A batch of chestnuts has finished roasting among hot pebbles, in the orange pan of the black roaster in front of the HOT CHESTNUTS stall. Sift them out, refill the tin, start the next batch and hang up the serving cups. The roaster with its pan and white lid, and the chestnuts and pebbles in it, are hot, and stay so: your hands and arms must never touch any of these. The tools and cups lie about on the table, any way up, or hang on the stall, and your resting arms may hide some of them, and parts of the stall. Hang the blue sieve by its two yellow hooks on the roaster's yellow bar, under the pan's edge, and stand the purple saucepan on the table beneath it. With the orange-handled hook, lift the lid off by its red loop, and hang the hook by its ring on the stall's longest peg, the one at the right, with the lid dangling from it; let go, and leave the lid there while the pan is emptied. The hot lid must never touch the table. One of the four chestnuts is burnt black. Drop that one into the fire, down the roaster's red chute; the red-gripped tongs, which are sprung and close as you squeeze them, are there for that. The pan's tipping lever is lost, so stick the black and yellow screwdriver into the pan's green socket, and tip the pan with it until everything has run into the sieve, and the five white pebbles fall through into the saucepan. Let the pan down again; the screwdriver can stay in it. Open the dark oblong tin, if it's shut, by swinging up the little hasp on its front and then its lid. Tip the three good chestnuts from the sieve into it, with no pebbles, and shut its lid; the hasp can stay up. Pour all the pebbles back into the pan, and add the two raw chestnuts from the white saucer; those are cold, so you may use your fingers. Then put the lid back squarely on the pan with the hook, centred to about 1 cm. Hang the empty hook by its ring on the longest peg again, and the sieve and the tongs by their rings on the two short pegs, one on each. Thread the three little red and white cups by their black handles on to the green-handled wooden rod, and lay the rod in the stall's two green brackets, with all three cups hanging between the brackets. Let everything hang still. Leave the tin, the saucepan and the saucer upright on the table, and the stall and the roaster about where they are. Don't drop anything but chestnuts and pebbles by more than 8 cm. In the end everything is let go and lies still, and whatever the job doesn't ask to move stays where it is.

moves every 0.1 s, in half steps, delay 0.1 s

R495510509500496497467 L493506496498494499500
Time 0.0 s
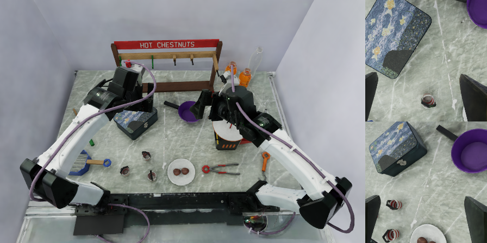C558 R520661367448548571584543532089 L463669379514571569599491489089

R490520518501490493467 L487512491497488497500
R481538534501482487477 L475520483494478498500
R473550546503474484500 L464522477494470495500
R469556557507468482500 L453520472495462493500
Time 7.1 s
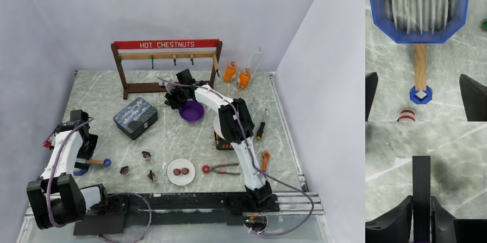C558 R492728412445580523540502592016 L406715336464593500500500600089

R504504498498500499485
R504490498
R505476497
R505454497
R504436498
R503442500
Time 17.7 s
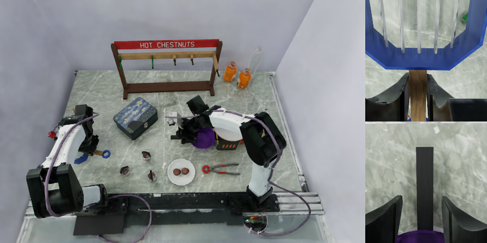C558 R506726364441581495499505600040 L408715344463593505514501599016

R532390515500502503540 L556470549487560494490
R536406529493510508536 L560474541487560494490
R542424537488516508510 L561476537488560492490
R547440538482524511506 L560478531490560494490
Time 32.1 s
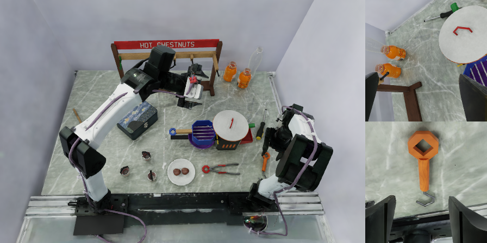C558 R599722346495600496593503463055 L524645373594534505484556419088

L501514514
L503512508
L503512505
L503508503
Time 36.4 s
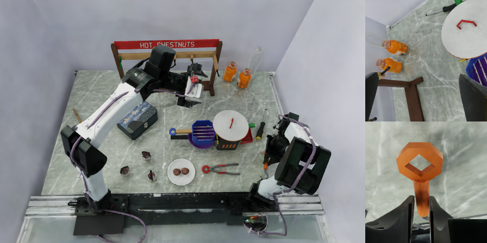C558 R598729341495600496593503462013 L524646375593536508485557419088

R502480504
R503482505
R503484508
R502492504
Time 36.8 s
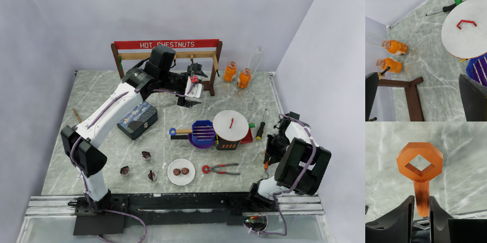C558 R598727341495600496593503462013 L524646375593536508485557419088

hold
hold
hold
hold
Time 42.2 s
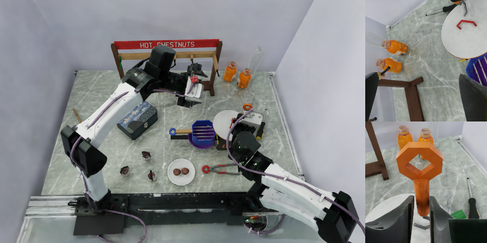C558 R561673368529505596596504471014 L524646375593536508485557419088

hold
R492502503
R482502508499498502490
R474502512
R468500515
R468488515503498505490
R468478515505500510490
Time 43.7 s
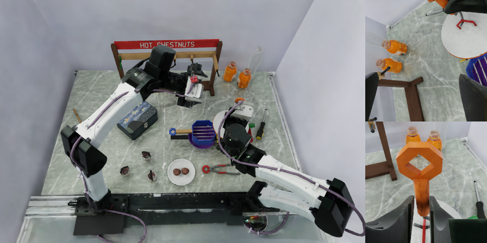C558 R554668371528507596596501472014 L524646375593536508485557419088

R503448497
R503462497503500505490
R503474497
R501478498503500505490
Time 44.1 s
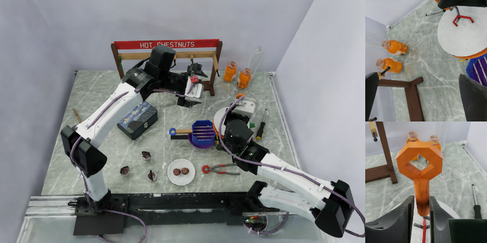C558 R554664371528508596596500472014 L524646375593536508485557419088

R501476498503500505490
R501476498505500507490
R501476498505500507490
R501482498505500507490
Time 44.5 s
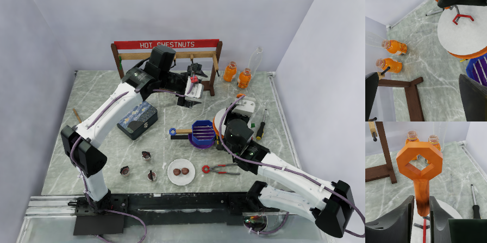C558 R554663371528508596596500472014 L524646375593536508485557419088

R500490500
hold
hold
hold
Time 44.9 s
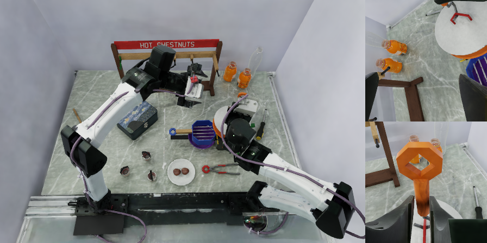C558 R554661371528507596596503472014 L524646375593536508485557419088

R494502516500498500490 L486500509497496500500
R490502533501494498490 L473500519496492502500
R479502561504490498490 L454500532493486502500
R472500581510484498490 L439500540492482503500
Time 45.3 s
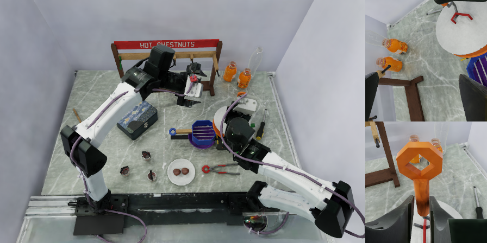C558 R554662373528507596596502472014 L523646377593536509486556419088

R472494566508484499490 L451498529493486502500
R466482566513478501490 L468496512494492500500
R465470565519474503490 L487492497
R459464581523470504490 L492492491
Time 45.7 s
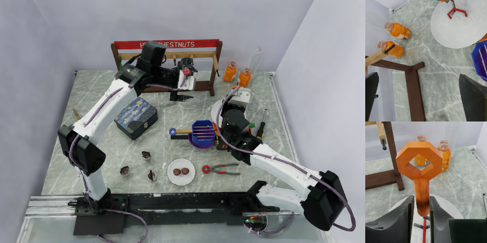C558 R551664382523507597597501477014 L517647383592537515492554416088

R455468588523468501490 L492492491
R457468571520470501490 L494492492
R455468570523468504490 L494492492
R455472573524466505490 L494492492
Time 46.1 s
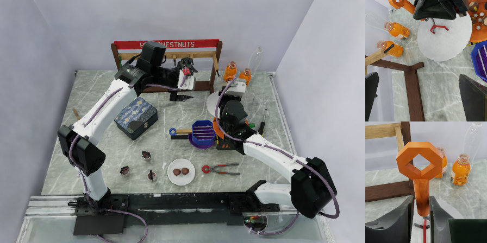C558 R546665394512503599599502488014 L516647382592537515492553416088

R463476563523470504490 L495494496
R468500555517470504490 L497498497
R472510542516470506490
R481530531510474506490 L500504503
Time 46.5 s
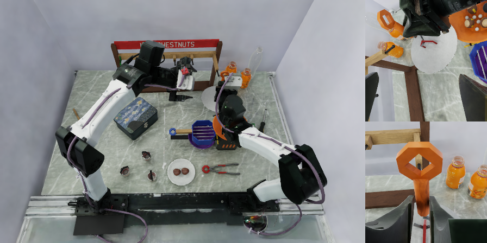C558 R542667403501500600600503499014 L516646381592536514492554416088

R489556522502478504490 L500504503
R493562508497482503490 L500504503
R500566503492488501490 L500504503
R503558503493492499490 L502504501
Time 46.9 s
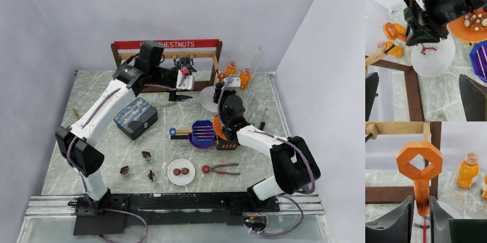C558 R541675406492502600600504507014 L516646381592537514492553416088

R505546504493496499490
R505542510
R504534517
R506530521500498500490
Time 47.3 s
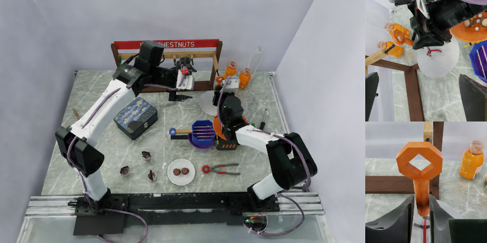C558 R541682408491507599600503509014 L516646381592537514492553416088

R504514517
R502496515507498504490
R500482518512498505490
R499482523512498505490
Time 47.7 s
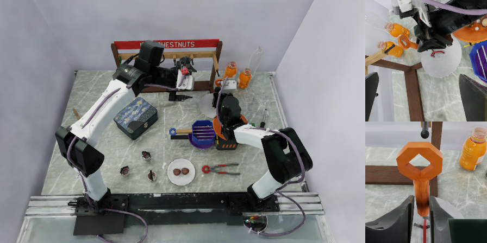C558 R542688409491512599600502509014 L516646381592537514492553416088

R500484527512498505490
R502482525512498505490
R502478523512498505490
R500476516512498505490
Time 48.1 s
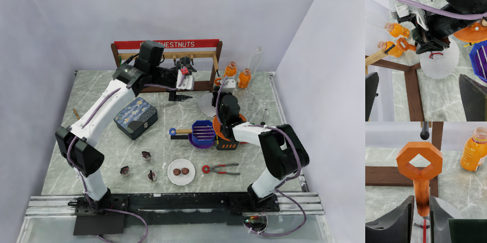C558 R542690412491513599600502509014 L516646381592537514492553416088

R501474511512498505490
R501476508512498505490
R501476508512498505490
R502476507512498505490
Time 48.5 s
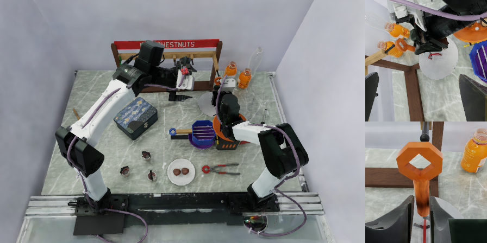C558 R541690413491512599600502509014 L516646381592537514492553416088

R502478507510498504490
R500482506509500502490
R499490502
hold
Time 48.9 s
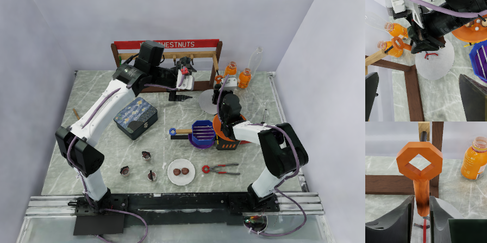C558 R542687414490508599599503510014 L516646381592537514492553416088

hold
hold
R500504500
R501504498
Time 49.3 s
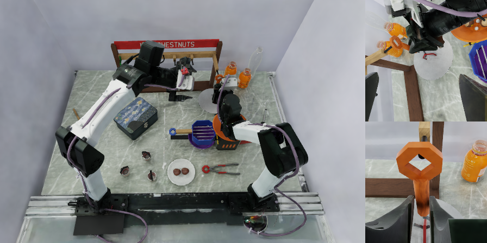C558 R542686414490506599599504510014 L516646381592537514492553416088

R501504498
R500504500
R501504498
R500504500
R500504500
R500506506
R501506511500500500490
R500506516
R500502518
R501496520
R503492521
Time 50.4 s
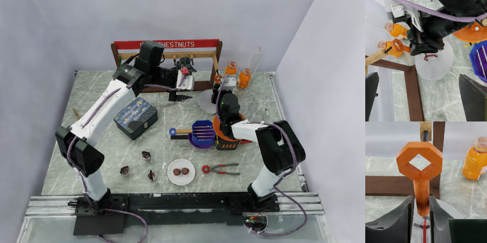C558 R541688416490508599599503510014 L516646381592537514492553416088

R500496524
R499500528
R499502528
R499502526
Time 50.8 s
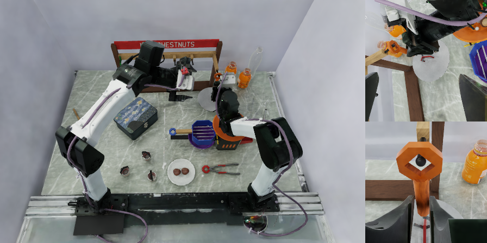C558 R541689419491508599600503509014 L516646381592537514492553416088

R499500520
R497498519
R497500519
R497500519
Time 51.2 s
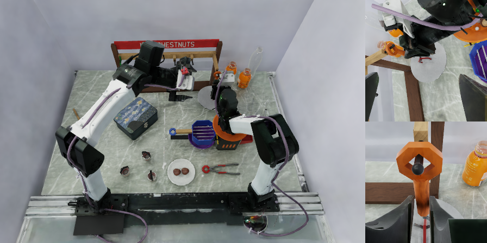C558 R541690422491507599600503509014 L516646381592537514492553416088

R498502514
R498500509
R498498506
R497498503
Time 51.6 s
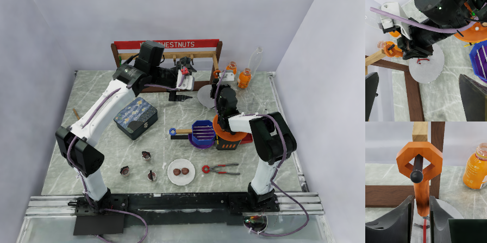C558 R541690424491507599600504509014 L516646381592537514492553416088

R497498503
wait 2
R499498502503498500526
R499498502503498500526
R500494484503500500523
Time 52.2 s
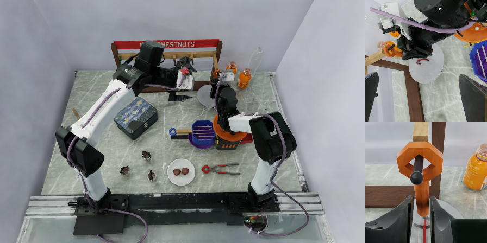C558 R541690425490506599599504509026 L516646381592537514492553416088

R503492466
R507490437
R514484411
R509476423
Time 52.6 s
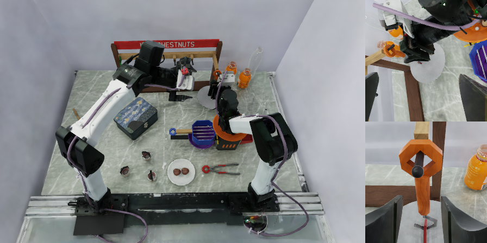C558 R541689421489505599599504510039 L516646381592537514492553416088

R506470420495500496523
R508486417487498491523
R506504407473490479517
R504502408465484470500
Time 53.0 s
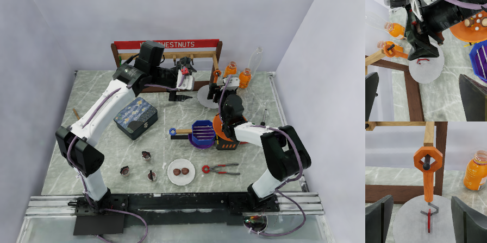C558 R541680411487502599599504513061 L516646381592537514492553416088

R501506408461478463500
R500520402455474458500
R496532422458478463500
R499530419461478463500
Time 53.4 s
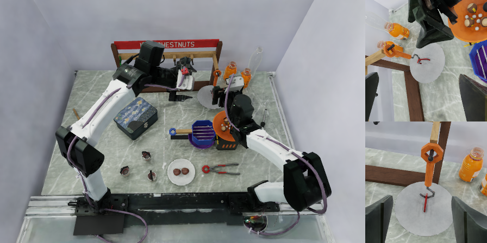C558 R542672399480512597598494521061 L516646381592537514492553416088

R501530413461478463500
R504532413464480466500
R507520410468480470500
R508518412470482471500
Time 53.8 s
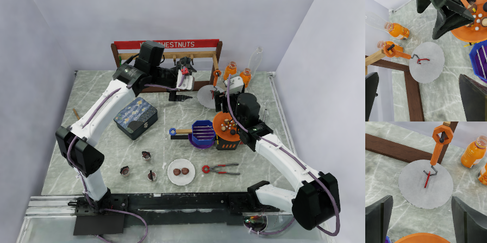C558 R542671389473526593594484532061 L516646381592537514492553416088

R512526401467480468500 L507510501497502500500
R514528393466478465500 L516522500496504502500
R514532411470482471500 L516522500496504502500
R515538407469480468500 L525536498493508499500
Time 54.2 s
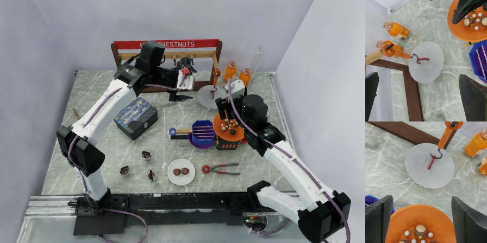C558 R543668377468536588588478542061 L516648382592537514492552415088

R513546403465480464500 L535542493493514499500
R512548413465482467500 L535534491494514498500
R512546413468482467500 L545544488493518496500
R517550419468482464500 L549552487491520495500
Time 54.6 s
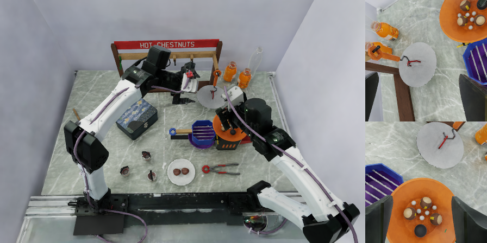C558 R544669366465548580581472552061 L520655383591539509488548413088

R516554424469482465500 L549548487491522495500
R516552427469482465500 L554554486490524494500
R518552431471482464500 L556556488490524494500
R517550435472484465500 L553546485491522492500
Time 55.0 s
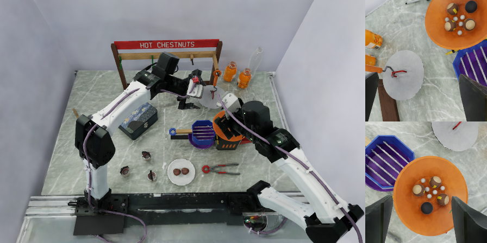C558 R544673357464561571571469563061 L526666383592540500481542411088

R517554435469482460500 L551542484492522493500
R518562434466480457500 L549540484492522493500
R519566432464476453500 L536518486497518492500
R525570432464476450500 L525496490499514492500
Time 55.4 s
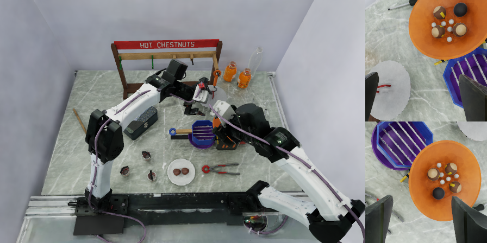C558 R542678348465574558557468575061 L534679382591540489474534410088

R528572431464474447500 L515468492506510490500
R531572431464474447500 L511456491508508488500
R532572433465474449500 L509458492509508489500
R532574435465474449500 L509460492508508491500
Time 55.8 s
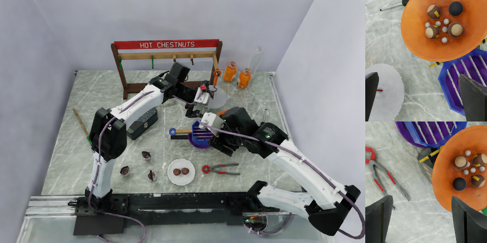C558 R542686342473586543541470586061 L534680382591540487473533410088

R533580438465474449500 L508462494507506492500
R533588441464474447500 L505470494505504494500
R536600441464476444500 L501488493
R537610439462478443500 L497498495
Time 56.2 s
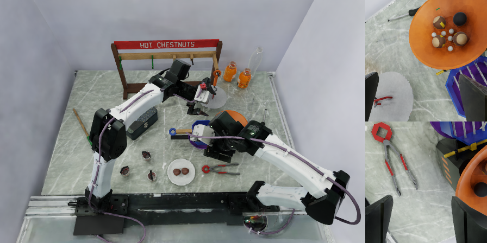C558 R541695336484595528524476594061 L536676381592536486472538412088

R539588449470484452500 L495500496
R542578455474488456500 L495500496
R541568459479488463500 L497500497
R538568459480488462500 L497500497
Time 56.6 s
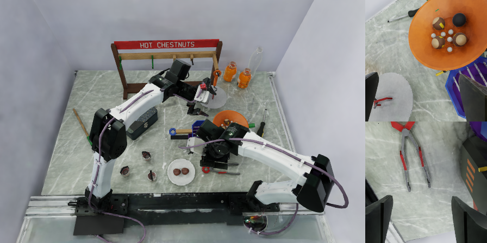C558 R542706331498599515513486598061 L536675381592536485471538412088

R538566462482490463500 L497500497
R538544469487492470500 L497500497
R539536473490494475500 L497502497
R542530473490496475500 L496504499
